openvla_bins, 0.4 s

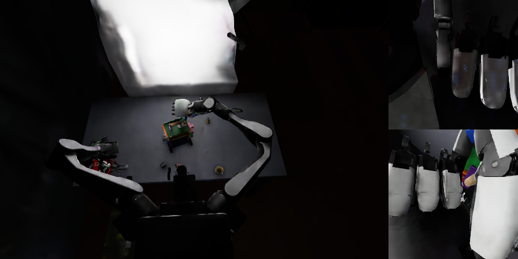R -45 -84 1226, -2 56 83, 99 14 -7, 8, tips 40 90 68, 41 56 74, 24 76 9, 40 74 -4, 55 72 -17. L -531 206 1162, 1 32 95, -100 -6 3, 29, tips 32 -98 73, 32 -43 75, 19 -71 12, 33 -72 -1, 47 -71 -13. Camera 1194, 1 -48 -88

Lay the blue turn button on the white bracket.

125 132 129 128 128 128 0 128 128 128 128 128 128 128 128 128 128 128 128 128 128 128 128 128 128 128 128 128 91 128 128 128 128 128 128 128 128 128 128 128 128 128 128 128
